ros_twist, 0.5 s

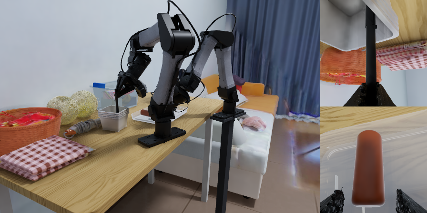R 203 100 30, 78 23 -58, 17 -97 -17, 49. L 179 311 157, 10 66 -74, -99 11 -4, 11. Camera -598 780 349, 72 -64 -26, -67 -75 0

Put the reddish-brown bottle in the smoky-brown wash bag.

right_twist: {linear: {x: 0.004, y: -0.002, z: -0.006}, angular: {x: -0.01, y: 0.00, z: -0.01}}
right_gripper: {position: 0.050}
left_twist: {linear: {x: -0.007, y: 0.001, z: -0.024}, angular: {x: 0.00, y: 0.03, z: -0.01}}
left_gripper: {position: 0.000}
